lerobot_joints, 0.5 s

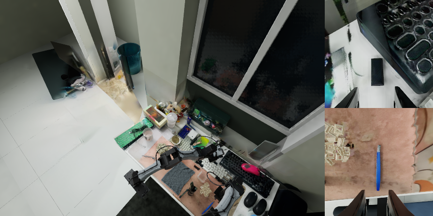R joints -2 109 88 -80 -1 3, 307 -239 106, -19 3 -98, -9 -100 -1, 24. L joints -26 143 108 -4 6 5, 583 -70 39, 65 -43 -62, -56 -83 0, 35. Camera -39 -81 1301, 41 42 -81, 71 -70 0
{"right_j1.pos": -2.4, "right_j2.pos": 108.8, "right_j3.pos": 87.5, "right_j4.pos": -80.0, "right_j5.pos": -1.5, "right_j6.pos": 2.5, "right_grip.pos": 24, "left_j1.pos": -25.5, "left_j2.pos": 143.5, "left_j3.pos": 108.3, "left_j4.pos": -3.7, "left_j5.pos": 6.3, "left_j6.pos": 5.2, "left_grip.pos": 36}

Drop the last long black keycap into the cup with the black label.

{"right_j1.pos": -2.4, "right_j2.pos": 108.8, "right_j3.pos": 87.5, "right_j4.pos": -80.0, "right_j5.pos": -1.5, "right_j6.pos": 2.5, "right_grip.pos": 25, "left_j1.pos": -25.6, "left_j2.pos": 146.3, "left_j3.pos": 110.2, "left_j4.pos": -1.6, "left_j5.pos": 6.8, "left_j6.pos": 4.9, "left_grip.pos": 35}
